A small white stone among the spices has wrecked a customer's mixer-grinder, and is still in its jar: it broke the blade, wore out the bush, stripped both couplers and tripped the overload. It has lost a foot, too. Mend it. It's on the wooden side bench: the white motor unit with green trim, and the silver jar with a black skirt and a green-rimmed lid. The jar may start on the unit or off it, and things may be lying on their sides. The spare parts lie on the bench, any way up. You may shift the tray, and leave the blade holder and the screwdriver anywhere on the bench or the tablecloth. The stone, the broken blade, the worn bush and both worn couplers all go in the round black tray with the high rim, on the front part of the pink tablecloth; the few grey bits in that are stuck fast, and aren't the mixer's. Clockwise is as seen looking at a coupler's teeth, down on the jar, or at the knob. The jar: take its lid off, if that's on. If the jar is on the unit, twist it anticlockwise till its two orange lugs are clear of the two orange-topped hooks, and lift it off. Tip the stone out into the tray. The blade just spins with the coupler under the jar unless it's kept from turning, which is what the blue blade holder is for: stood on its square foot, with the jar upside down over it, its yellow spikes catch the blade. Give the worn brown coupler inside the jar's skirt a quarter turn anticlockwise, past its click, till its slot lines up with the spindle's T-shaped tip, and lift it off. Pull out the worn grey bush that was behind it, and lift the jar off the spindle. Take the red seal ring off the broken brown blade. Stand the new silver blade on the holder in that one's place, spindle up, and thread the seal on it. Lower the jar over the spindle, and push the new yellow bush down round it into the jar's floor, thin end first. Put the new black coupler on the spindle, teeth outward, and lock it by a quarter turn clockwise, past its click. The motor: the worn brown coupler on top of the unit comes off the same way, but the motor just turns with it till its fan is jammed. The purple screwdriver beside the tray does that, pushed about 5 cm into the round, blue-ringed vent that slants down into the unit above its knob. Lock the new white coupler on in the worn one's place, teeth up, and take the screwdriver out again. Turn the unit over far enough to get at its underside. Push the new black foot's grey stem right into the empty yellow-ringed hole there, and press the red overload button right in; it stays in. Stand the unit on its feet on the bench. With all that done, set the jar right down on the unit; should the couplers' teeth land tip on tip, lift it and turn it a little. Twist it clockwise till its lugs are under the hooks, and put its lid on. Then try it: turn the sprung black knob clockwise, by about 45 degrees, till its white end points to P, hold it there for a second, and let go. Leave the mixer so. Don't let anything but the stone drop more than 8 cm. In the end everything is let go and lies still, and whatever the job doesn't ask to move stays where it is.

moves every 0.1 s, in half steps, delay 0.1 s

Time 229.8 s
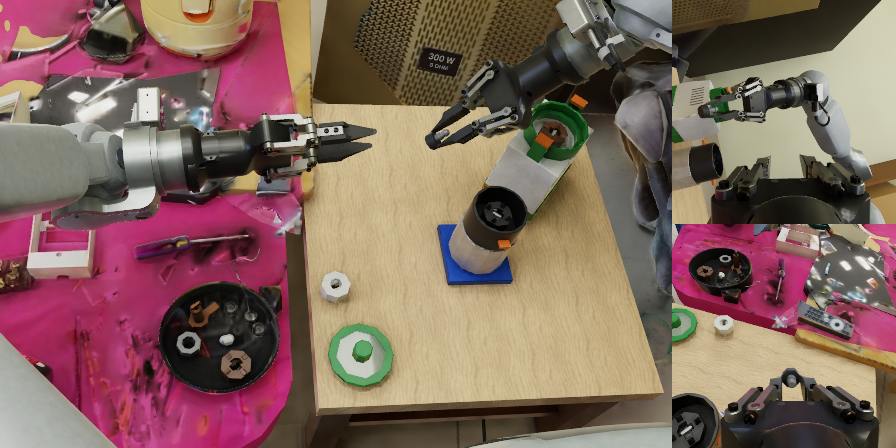C558 R554681390429569487469486594019e654599328 L532657371598491517495402481032e430596305

R477450465492502536490
R474448466491502538490
R474450466493502539490
R477452465494502537490
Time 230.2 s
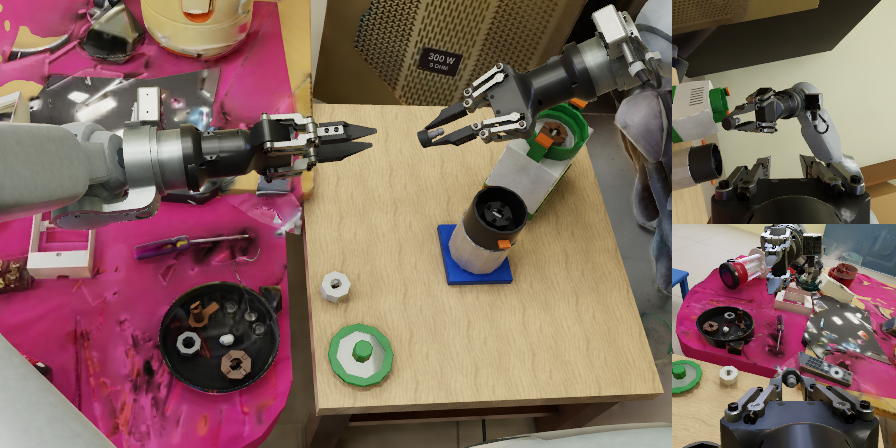C558 R549672384415550485474484595019e660603324 L532657371598491516495402481032e430596305

R477450465492502536490 Le493510492
R485470480494500522490 Le493510492
R488476483496500518490
R484466482496502522490
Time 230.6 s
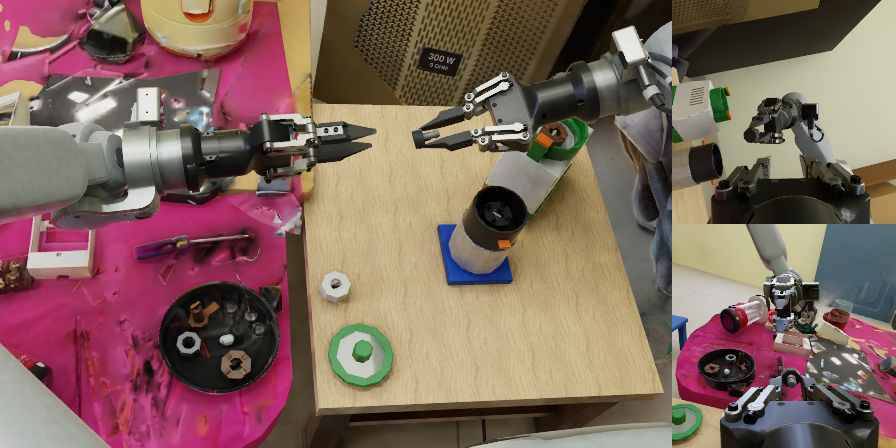C558 R545665379407532483477483596019e663608321 L532657371598491516495402481032e429597304

R486470478496502522490
R491482487498500514490
R492484490497500512490
R492482490497500512490e499494502
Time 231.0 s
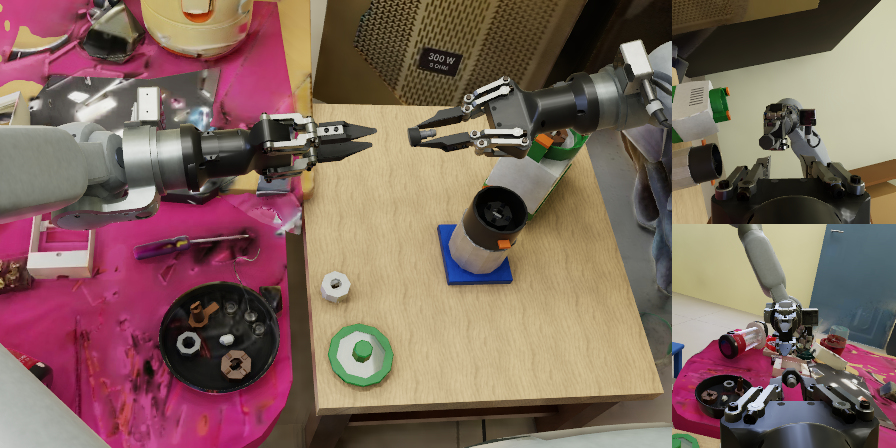C558 R542660375403519483480482596019e664610319 L532657371598491516495402481032e429597304

R492484490498500510490e499492502
R493490490498500508490
R492490490498500508490
R493492492497500507490
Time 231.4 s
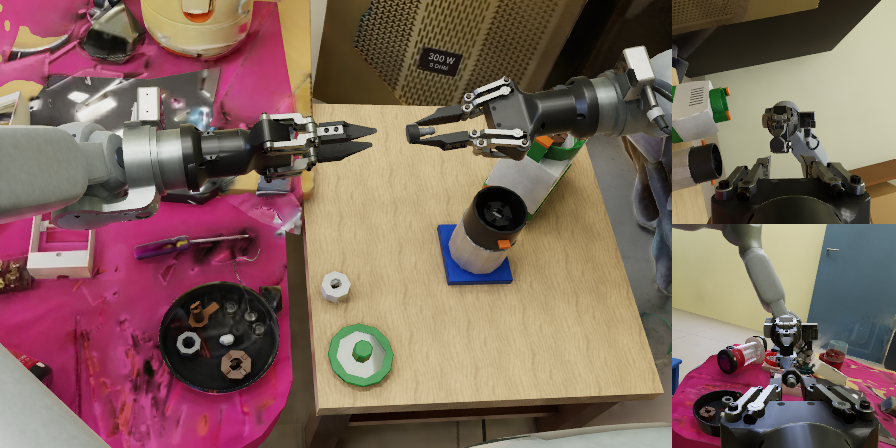C558 R541658374402513483481483597019e665611319 L532657371598491516495402481032e429597304

R495488496498500508490
R496490494499500506490
R496492494499500506490
R497492497
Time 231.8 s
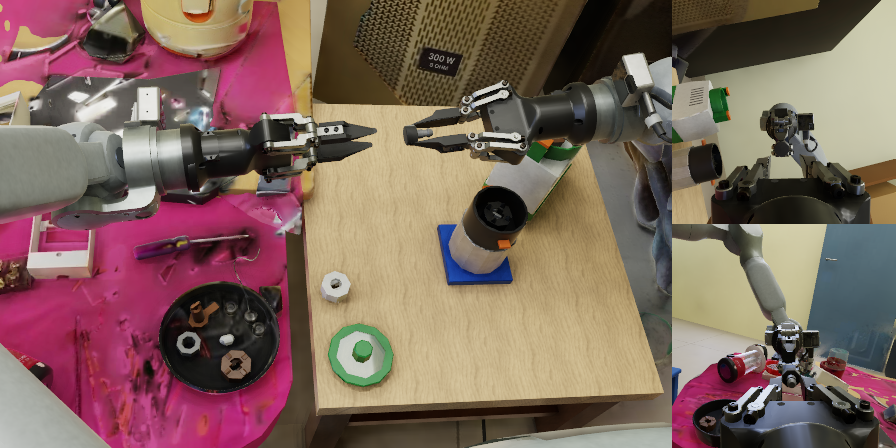C558 R540656372402509483481482597019e665612319 L532657371598491516495402481032e429597304

Le495506496
R499496502 Le495506496
hold
hold
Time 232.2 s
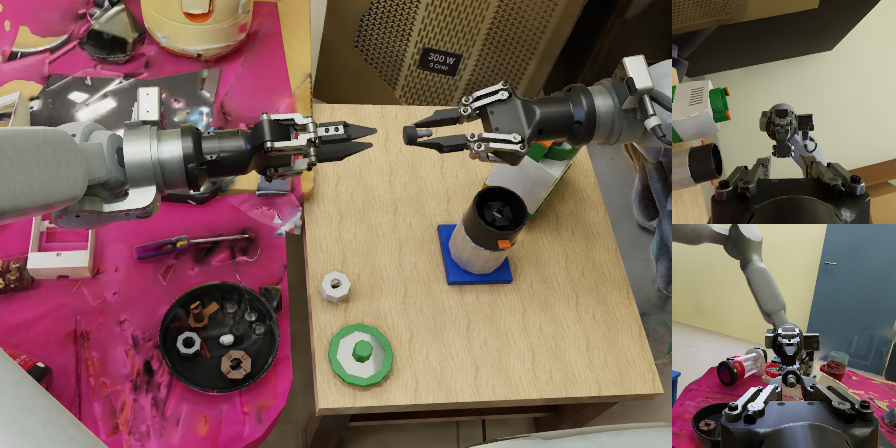C558 R540656372402509483481482597019e665612319 L532657371598491516495402481032e429598304

hold
L517500501
L532498502
L539494501501500498500
L529496498
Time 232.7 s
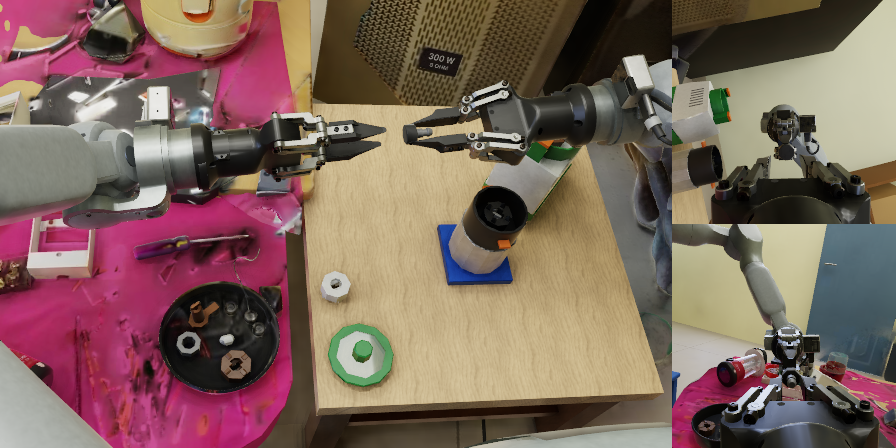C558 R540656372402509483482482597019e665612319 L536657372598491517495402480032e430598305

L523498497
L520498500
L520496500
L515496500
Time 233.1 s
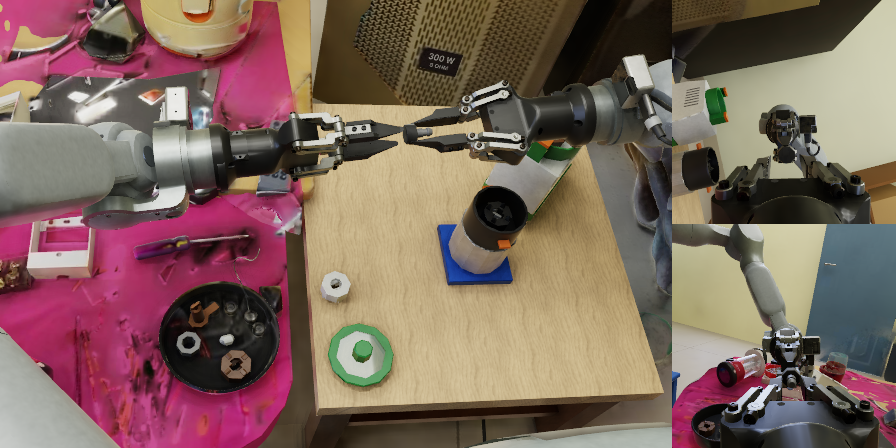C558 R540656372402508483482482597019e665612319 L540657372598491517495402480032e431598306

L515496500
L515498500
L516498499
L512498499
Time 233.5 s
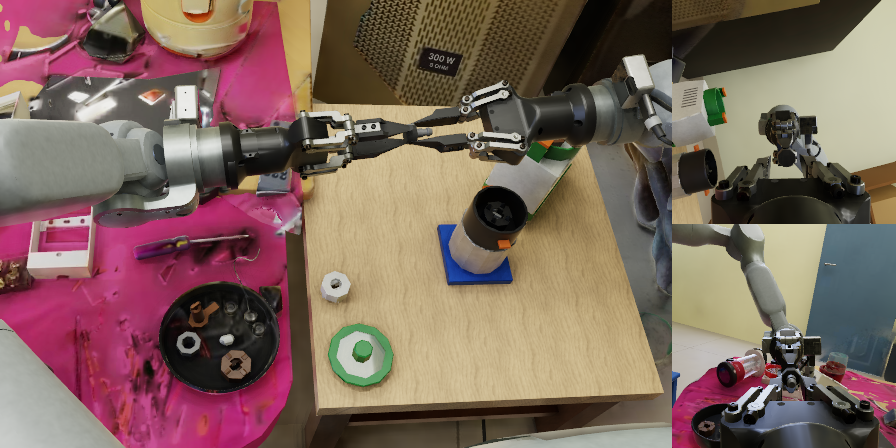C558 R540656372402508483482482597019e665612319 L542657372598491517495402480032e432598307

L507498499
L503498497
hold
hold
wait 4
